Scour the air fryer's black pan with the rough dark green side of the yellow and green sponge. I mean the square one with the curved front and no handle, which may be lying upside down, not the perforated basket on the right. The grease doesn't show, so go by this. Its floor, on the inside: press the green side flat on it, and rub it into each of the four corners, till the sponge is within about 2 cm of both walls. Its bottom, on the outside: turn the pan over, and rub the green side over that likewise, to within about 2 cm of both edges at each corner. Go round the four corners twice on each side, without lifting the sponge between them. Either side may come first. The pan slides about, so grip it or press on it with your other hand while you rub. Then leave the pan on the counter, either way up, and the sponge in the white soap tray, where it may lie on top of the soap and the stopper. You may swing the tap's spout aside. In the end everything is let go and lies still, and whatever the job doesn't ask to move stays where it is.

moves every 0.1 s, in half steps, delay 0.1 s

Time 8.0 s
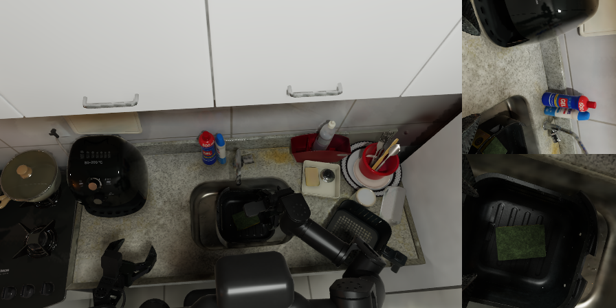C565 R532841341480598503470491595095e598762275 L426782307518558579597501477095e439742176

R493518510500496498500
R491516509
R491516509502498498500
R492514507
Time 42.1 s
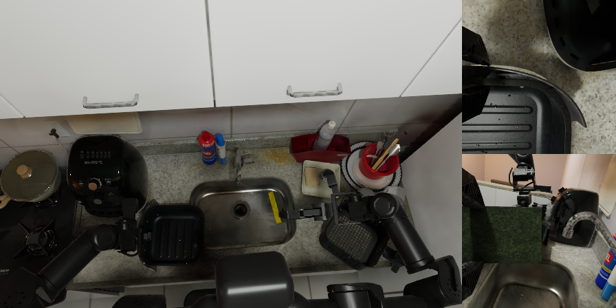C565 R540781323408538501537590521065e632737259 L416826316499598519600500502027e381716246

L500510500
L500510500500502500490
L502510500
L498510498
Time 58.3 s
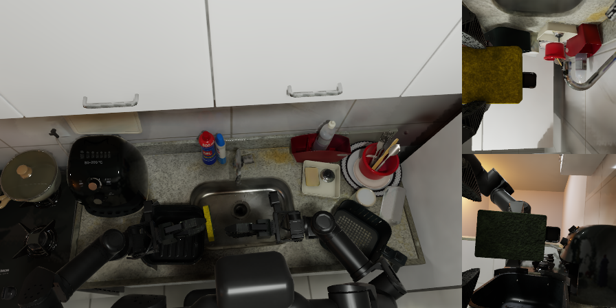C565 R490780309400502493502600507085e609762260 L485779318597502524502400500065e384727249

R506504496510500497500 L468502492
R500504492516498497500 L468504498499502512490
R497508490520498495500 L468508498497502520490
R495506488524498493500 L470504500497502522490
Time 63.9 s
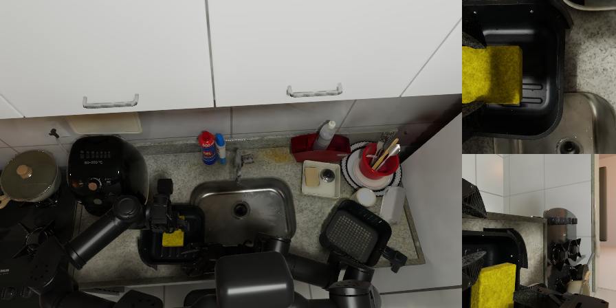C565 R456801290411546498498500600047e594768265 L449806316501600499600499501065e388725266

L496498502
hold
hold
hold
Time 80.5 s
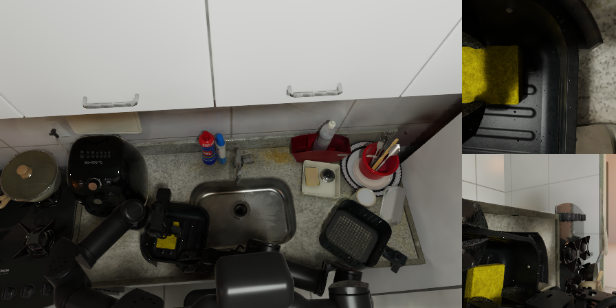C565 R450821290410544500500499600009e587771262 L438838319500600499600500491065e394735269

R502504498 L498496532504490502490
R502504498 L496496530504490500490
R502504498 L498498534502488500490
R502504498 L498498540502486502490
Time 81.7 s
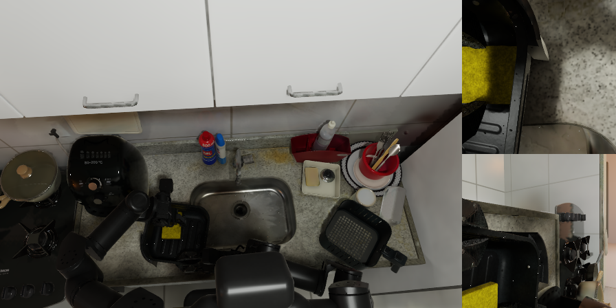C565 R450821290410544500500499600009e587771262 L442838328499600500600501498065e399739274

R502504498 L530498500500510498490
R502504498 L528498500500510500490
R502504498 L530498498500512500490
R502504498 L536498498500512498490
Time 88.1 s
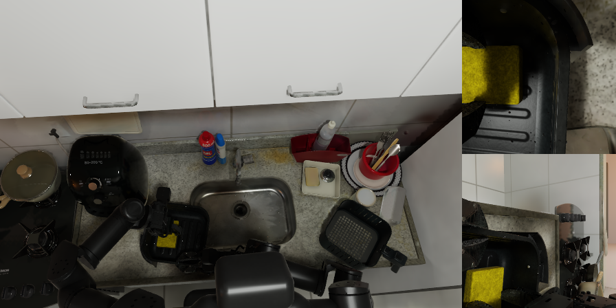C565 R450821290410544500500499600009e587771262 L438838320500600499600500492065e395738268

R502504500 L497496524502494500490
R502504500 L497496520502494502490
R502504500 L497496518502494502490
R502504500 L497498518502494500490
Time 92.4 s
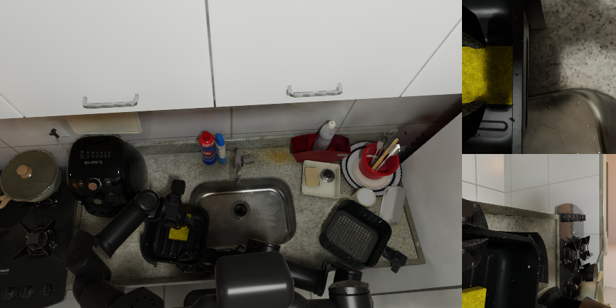C565 R450821290410544500500499600009e587771262 L451838327499600500599501487065e403742276

R502504500 L534500494500512500490
R502504500 L534498496500514500490
R502504500 L526498496498510498490
R502504500 L526498496498508498490
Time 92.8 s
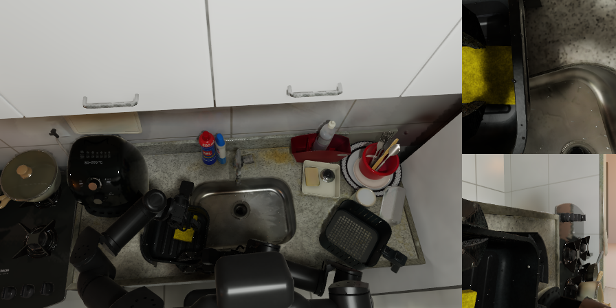C565 R450821290410544500500499600009e587771262 L456838326499600500598501479065e406744278

R502504500 L528500496500510500490
R502504500 L532500496500512500490e520516507
R502504500 L528500496500510498490
R502504500 L522500497
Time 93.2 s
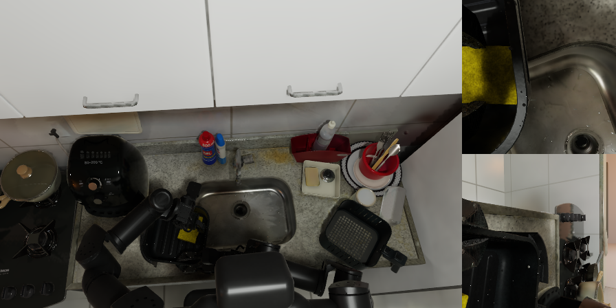C565 R450821290410544500500499600009e587771262 L461838326499600499596501472065e409745280

R502504500 L516500497500504498490
R502504500 L511500487500498498490
R502504500 L508498474500492498490
R502504500 L504498464498488498490
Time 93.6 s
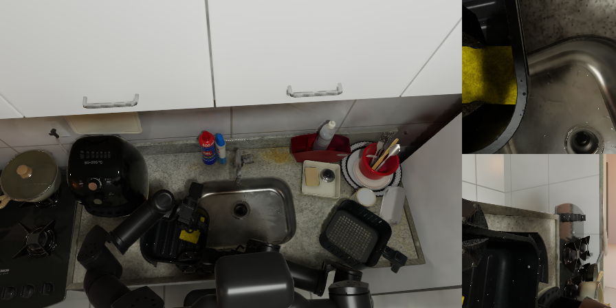C565 R450821290410544500500499600009e587771262 L462838325499600500596501473065e409746279

R502504500 L502502460498490498490
R502504500 L502504460498490498490
R502504500 L504502468496494498490
R502504500 L502502468496494498490
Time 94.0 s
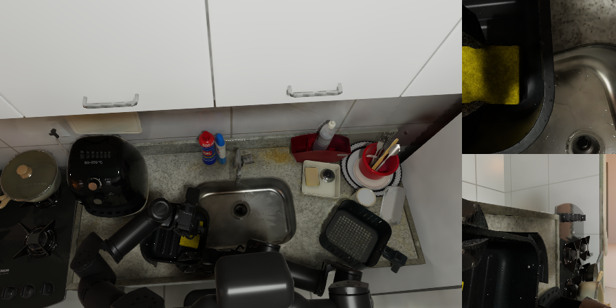C565 R450821290410544500500499600009e587771262 L462838320499600500598501481065e405747273

R502504500 L502502466498490498490
R502504500 L500502460498488498490
R502504500 L501502458498490498490
R502504500 L500504460498490500490
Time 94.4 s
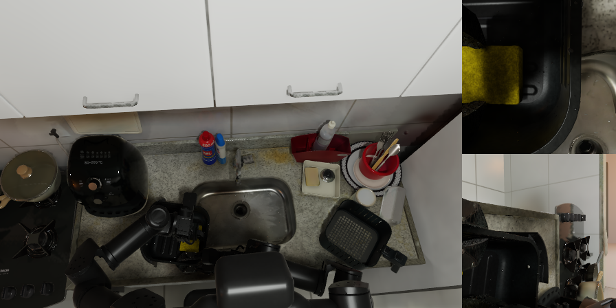C565 R450821290410544500500499600009e587771262 L461838315499600500599501489065e402747269

R502504500 L500504460498490500490
R502504500 L502502466498492498490e483490485
R502504500 L502502464496492498490e483488485
R502504500 L500502460496492498490
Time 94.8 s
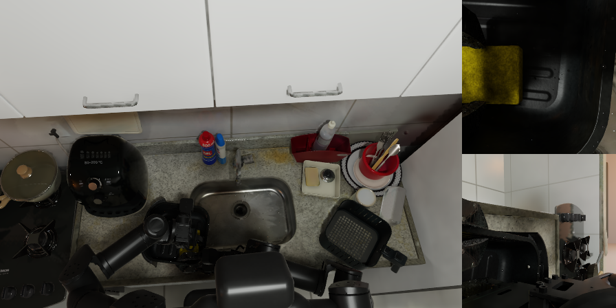C565 R450821290410544500500499600009e587771262 L460838310499600501600501497065e399746264

R502504500 L501502458498490498490
R502504500 L502504466498494500490
R502504500 L504504474
R502504502 L503504476496500498490
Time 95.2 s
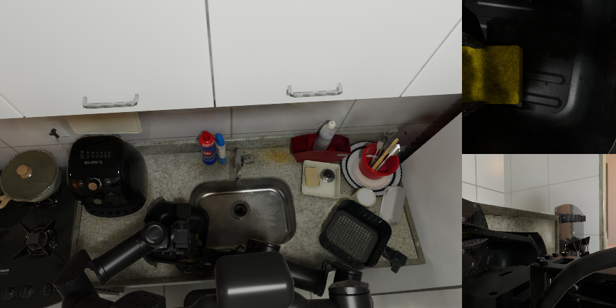C565 R450821290410544500500500600009e587771262 L459838306499600501600501503065e396744261

R502504502 L493504480496504498490
R504504504 L481506483496510498490
R504504508 L473506488496512500490
R503504510 L464504492496512502490
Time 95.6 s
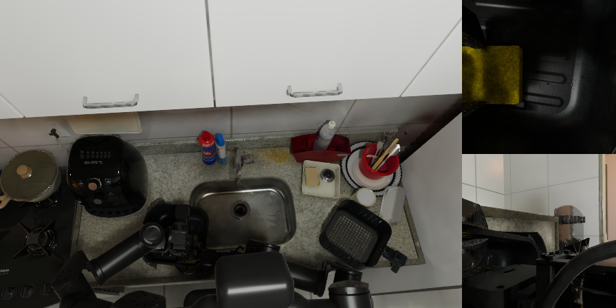C565 R450821289410544499499500600009e587771262 L458838304501600501600499499065e395743260

R504504508 L458504495498512504490
R503504510 L456506497500510504490
R503504510 L458506499500510504490
R503504510 L456504499498510504490
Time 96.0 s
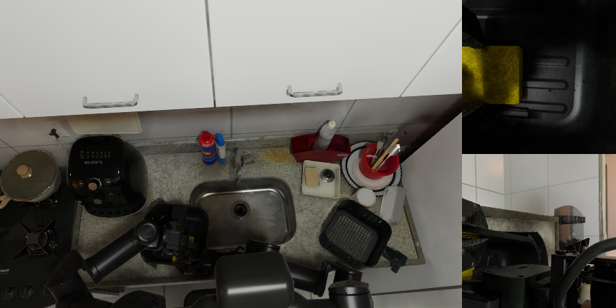C565 R450821289410544499499500600009e587771262 L454838304502600500600498491065e394741260

R503504510 L452504501500510504490
R503504510 L452504503500510504490
R503504510 L450502501500510506490
R503504510 L448502503500510506490
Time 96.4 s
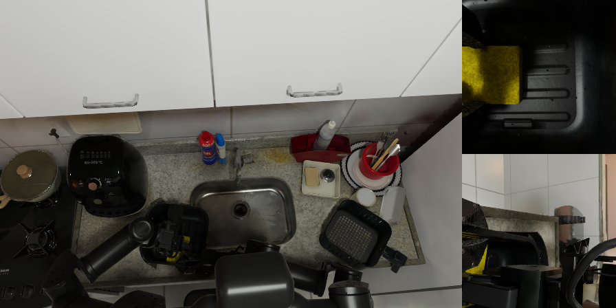C565 R450821289410544499499500600009e587771262 L449838305503600500599497484065e392738260

R503504510 L450502501500510506490
R503504510 L464502498498508504490
R503504510 L466502496498508504490
R503504510 L460504498500510504490
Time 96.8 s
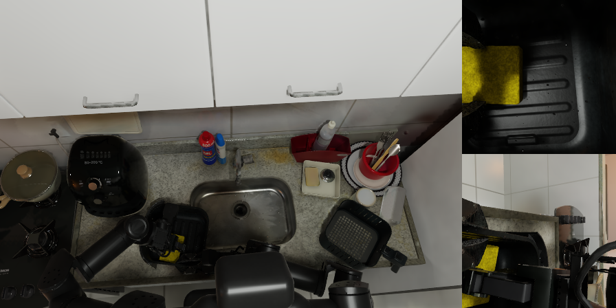C565 R450821289410544499499500600009e587771262 L443838306502600500597498478065e391736260

R503504510 L454504497500510504490
R503504510 L458504495498508504490
R503504510 L464502494498506504490
R503504510 L472502494498504504490
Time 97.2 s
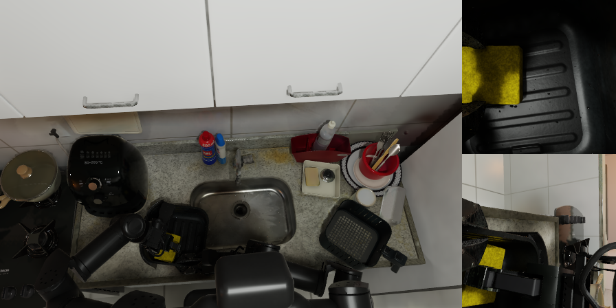C565 R450821289410544499499500600009e587771262 L439838307502600500596498472065e390734260

R503504510 L478502505498498506490
R503504510 L485504515498492504490
R503504510 L492504526500490504490
R503504510 L494502534502488502490
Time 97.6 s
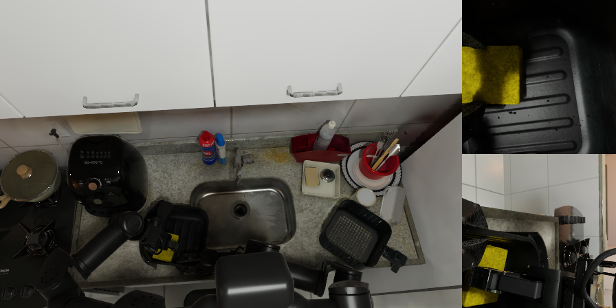C565 R450821289410544499499500600009e587771262 L437839308501600499597499474065e391734261

R504504508 L494498538502486502490
R504504504 L494496534502488502490
R504504504 L496494536502490502490
R504504504 L496494538502488502490
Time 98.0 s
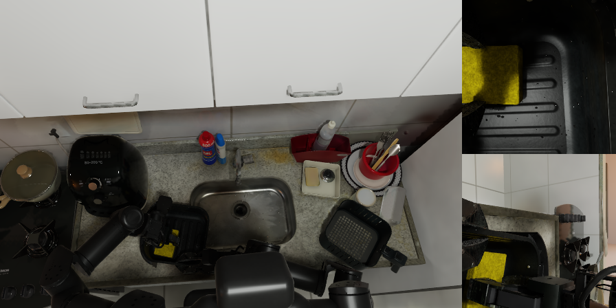C565 R450821289410544500500500600009e587771262 L437839312501600498598499481064e392736264

R504504504 L495496542504488502490
R504504504 L498498540504488502490
R504504504 L498498540502486502490
R504504504 L499498542502486502490
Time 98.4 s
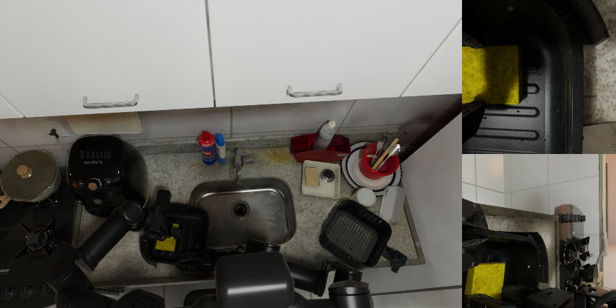C565 R450821289410544500500500600009e587771262 L438838318500600498599499489064e394737266

R504504504 L498496536502488502490
R504504504 L498496534502488500490
R504504504 L498496536502488500490
R504504504 L498496540504488502490
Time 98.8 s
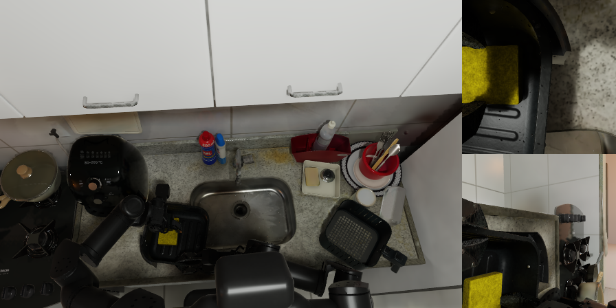C565 R450821289410544500500500600009e587771262 L439838323501600498600499497064e397739269

R504504504 L496498532504490502490e513512509
R504504504 L495498522502494502490e510510505
R504504504 L493498514
R504504504 L505498508502502500490
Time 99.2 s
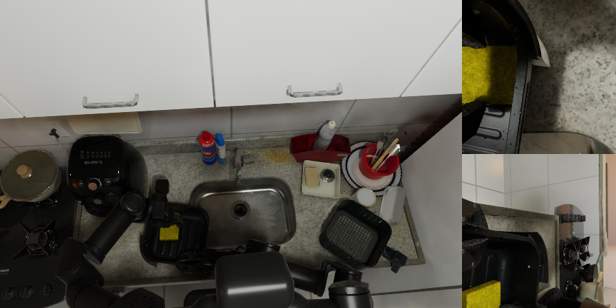C565 R450821289410544500500500600009e587771262 L439838327500600498600500502065e399741271

R504504504 L518496507502506500490
R504504502 L528496504502510500490
R502504502 L534498502502512500490
R502504502 L534498500500512500490
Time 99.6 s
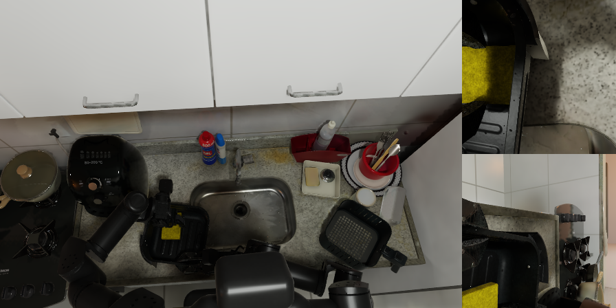C565 R450821290410544500500500600009e587771262 L442838328499600499600501497065e400742272

R504504502 L534498498500510498490
R504504502 L534498498500510498490
R502504502 L532498496500512498490
R502504502 L536498496500514498490
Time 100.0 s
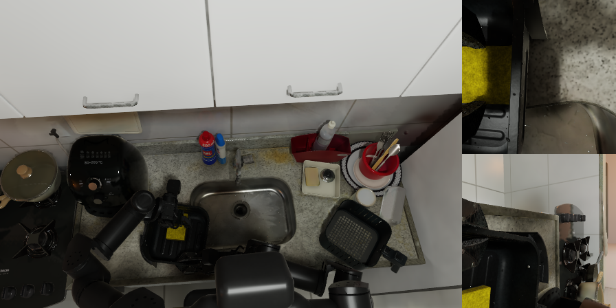C565 R450821290410544500500500600009e587771262 L447838327499600499600501490065e403743274

R504504502 L534500496500512498490
R504504502 L534500496500512500490
R502504502 L534498496500512500490
R502504502 L538498494500512498490
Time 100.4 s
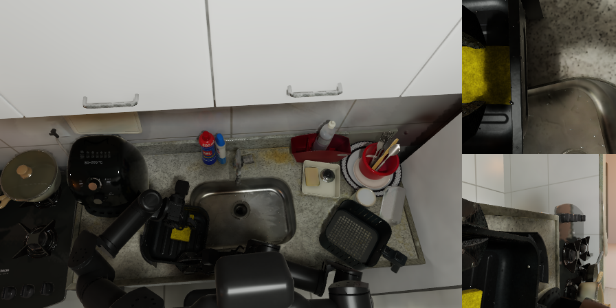C565 R450821290410544500500500600009e587771262 L453838327499600499598501483065e405744276

R504504502 L528498496500508498490
R504504502 L526498496500508498490
R502504502 L530498496500512500490
R502504502 L534500496500514500490e521516509
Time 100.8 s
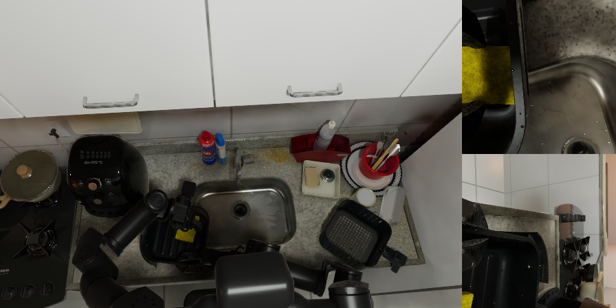C565 R450821290410544500500500600009e587771262 L458838326499600499597501477065e407746278

R504504502 L530500498500510498490e520514507
R504504502 L522500497
R502504502 L518498497500504498490
R502504502 L513498487500498498490
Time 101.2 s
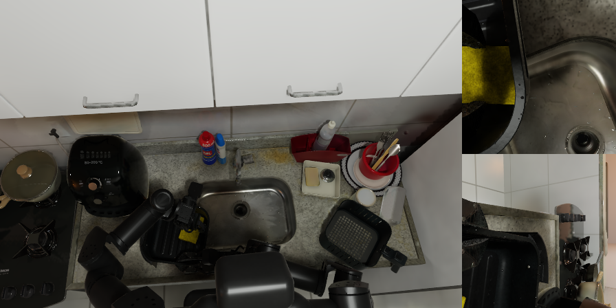C565 R450821290410544500500500600009e587771262 L462838325499600500596501471065e410747278

R502504502 L507498476500492498490
R502504502 L504498466498488496490
R502504502 L504500462498490498490
R502504502 L502502460498490498490
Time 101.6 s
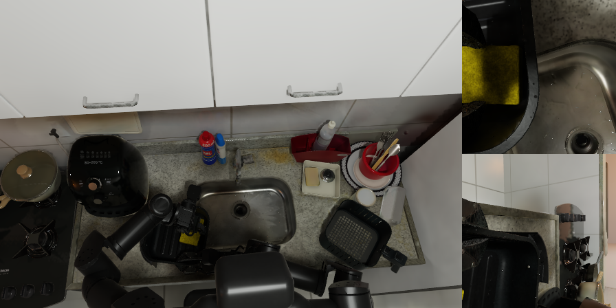C565 R450821290410544500500500600009e587771262 L462838322499600500597501477065e407748275

R502504502 L504502470498494498490
R502504502 L502502468496494498490
R502504502 L502502466498490498490
R502504502 L500502462498488498490
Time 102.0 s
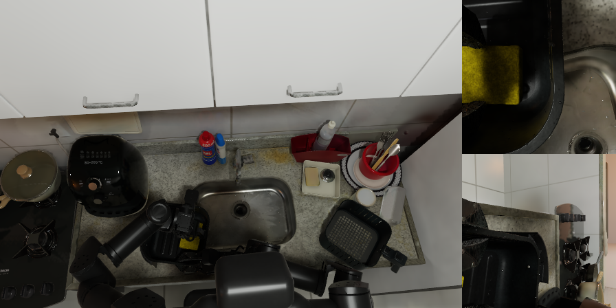C565 R450821290410544500500500600009e587771262 L461838317499600500599501484065e404748271

R502504502 L500504460498490500490e479490477
R502504502 L500504460498490500490e479488479
R502504502 L501502458498490498490
R502504502 L502502464496494498490
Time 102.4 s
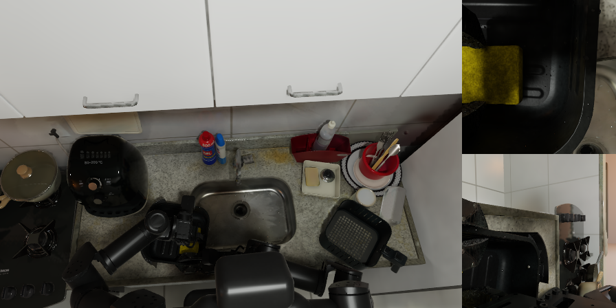C565 R450821290410544500500500600009e587771262 L461838312499600501600501493065e401747266

R502504502 L502502464496494498490
R502504502 L500502464498490498490
R502504502 L500502460498488498490
R502504502 L502502468498494500490
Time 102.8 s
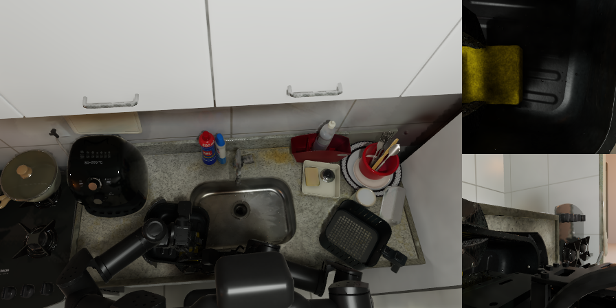C565 R450821290410544500500500600009e587771262 L460838307499600500600501500065e398746262

R502504502 L503502476
R504504504 L503504478496500498490
R504504504 L493504482496504498490e490484501
R504504506 L481506485496510498490e486480503
